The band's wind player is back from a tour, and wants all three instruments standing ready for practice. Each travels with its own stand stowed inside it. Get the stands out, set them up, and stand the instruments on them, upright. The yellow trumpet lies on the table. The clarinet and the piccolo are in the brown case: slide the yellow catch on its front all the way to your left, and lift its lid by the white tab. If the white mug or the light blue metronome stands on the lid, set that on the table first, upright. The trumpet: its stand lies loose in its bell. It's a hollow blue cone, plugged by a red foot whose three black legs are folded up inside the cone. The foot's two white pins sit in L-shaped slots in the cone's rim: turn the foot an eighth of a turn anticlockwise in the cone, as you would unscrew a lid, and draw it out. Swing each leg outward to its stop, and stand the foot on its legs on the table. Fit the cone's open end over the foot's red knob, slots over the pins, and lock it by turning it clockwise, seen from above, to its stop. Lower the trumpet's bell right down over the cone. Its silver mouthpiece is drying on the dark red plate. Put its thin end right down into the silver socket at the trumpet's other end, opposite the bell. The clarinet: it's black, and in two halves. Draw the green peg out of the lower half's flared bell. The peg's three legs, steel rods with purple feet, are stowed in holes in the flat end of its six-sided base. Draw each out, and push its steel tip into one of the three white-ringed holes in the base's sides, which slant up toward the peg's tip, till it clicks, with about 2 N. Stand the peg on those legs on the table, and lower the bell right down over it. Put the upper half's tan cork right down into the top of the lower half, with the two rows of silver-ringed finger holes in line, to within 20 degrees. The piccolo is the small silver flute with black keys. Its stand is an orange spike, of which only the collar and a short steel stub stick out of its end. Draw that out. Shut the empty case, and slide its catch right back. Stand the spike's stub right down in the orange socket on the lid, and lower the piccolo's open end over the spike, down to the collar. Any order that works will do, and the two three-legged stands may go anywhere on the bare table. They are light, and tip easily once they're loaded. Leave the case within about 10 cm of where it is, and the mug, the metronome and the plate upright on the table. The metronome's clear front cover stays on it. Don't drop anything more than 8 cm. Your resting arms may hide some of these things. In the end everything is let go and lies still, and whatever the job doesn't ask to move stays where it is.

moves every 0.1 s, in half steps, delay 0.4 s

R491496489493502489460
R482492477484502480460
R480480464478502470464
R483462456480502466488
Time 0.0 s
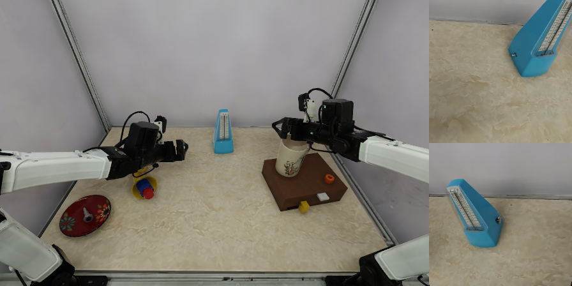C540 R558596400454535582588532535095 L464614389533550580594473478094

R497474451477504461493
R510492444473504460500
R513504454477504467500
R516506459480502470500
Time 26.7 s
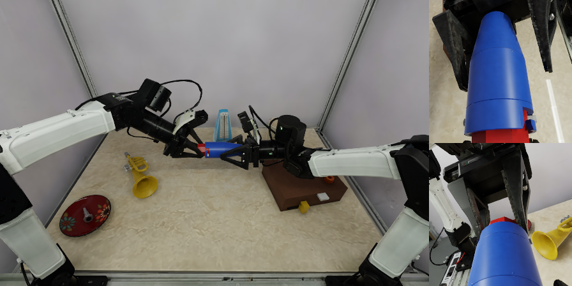C540 R501591359400499496496538592071 L490592359580560501501500400034

R496486505
R499492504
hold
hold
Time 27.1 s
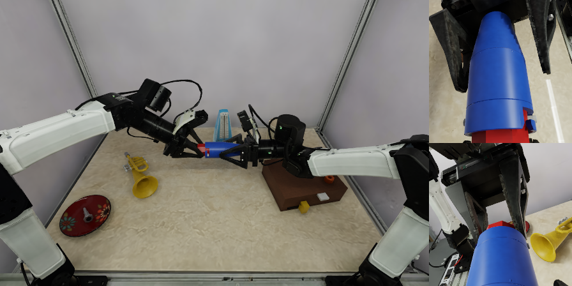C540 R500590360400498497497537593071 L490592359580560501501500400034

hold
hold
hold
R501498498501500503460
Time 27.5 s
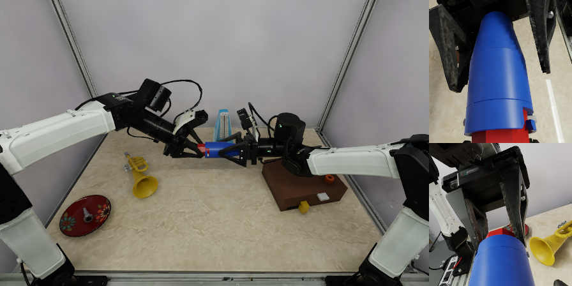C540 R500589360400498498497537593071 L490592359580560501501500400034

R500498500501500503460
R500500500500500500460
R501502498500500500460
R501502498500500500460
R501502498500500500460
hold
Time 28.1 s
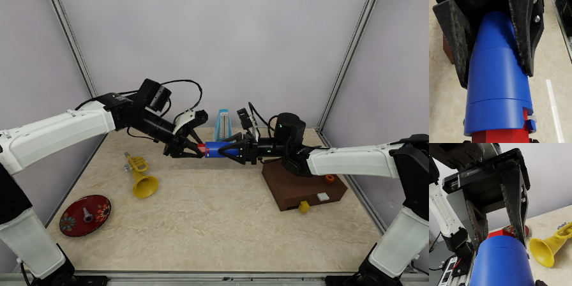C540 R500589360400497498497536593047 L490592359580560501501500400034

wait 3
R501502498515500501490
R501502498532500500490
R501502498546502501490
R501502498554502501490
R501502498559502501490
R503502499561502501490
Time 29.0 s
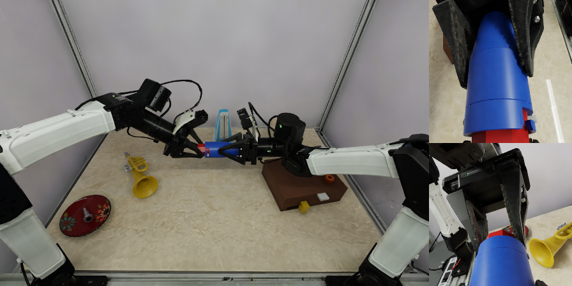C540 R500589360400497497497533594047 L490592359580560501501500400034

R502502501563502500490
R502502501563502500490
R502502501563502500490
R502502501563502500490
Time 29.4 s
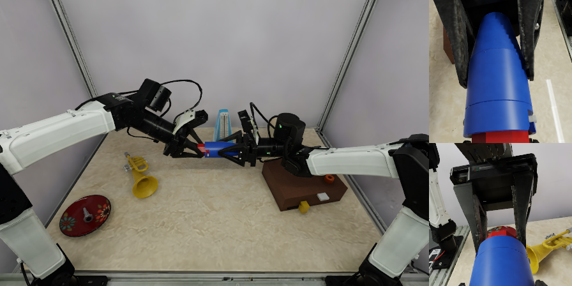C540 R500589359400497497497509599047 L490592359580560501501500400034

R502502501563502500490
R502502501563502500490
R502502501559502501490
R502502501552502501490
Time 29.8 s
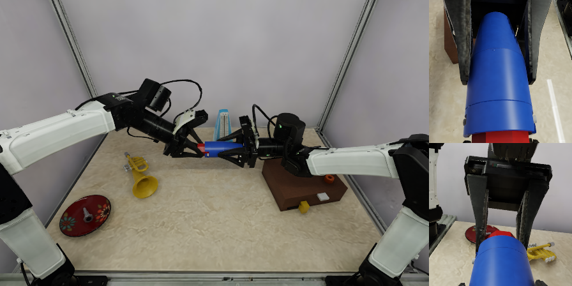C540 R500589358400497496496485599047 L490592359580560501501501400034

R504502501538502500490
R502502501525502500490
R500500500500500500490
hold
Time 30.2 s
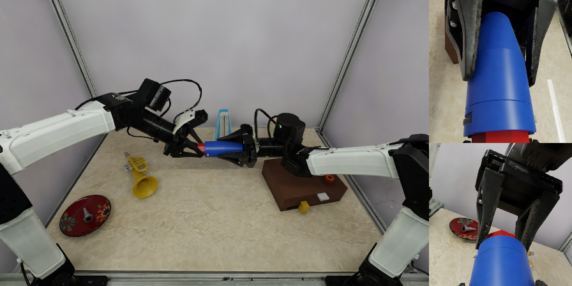C540 R500590358400498495497457590047 L490592359580560502501501400034

L499500496
hold
R514500503 L484500497
R528500503 L472500495
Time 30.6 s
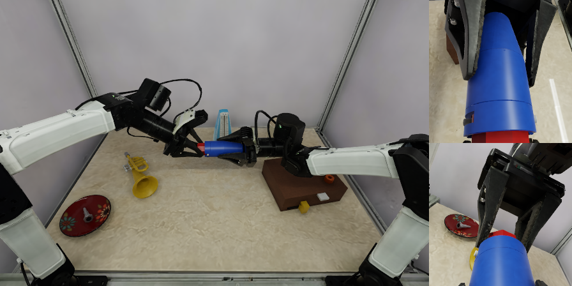C540 R500590358400498496497454589047 L490592360580560502501502400034

R547502503503502499490 L449500494
R561502501 L430498496
R558496503506504500490 L434492497
R559488501506502502490 L447484495506502500490
